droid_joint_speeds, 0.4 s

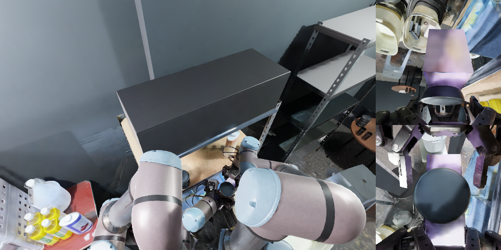R joints 76 -86 136 -126 -82 29, 348 -218 18, -19 18 -97, 68 73 0, 55. L joints 1 -57 142 -221 -53 -29, 304 -181 65, 61 -57 -54, 68 73 1, 87. Camera -80 -4 989, 66 1 -75, -1 -100 -2

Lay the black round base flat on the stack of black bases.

[0.00, 0.00, 0.00, 0.00, 0.00, 0.00, 0.84, 0.02, 0.02, -0.03, -0.01, -0.01, 0.01, 0.00]
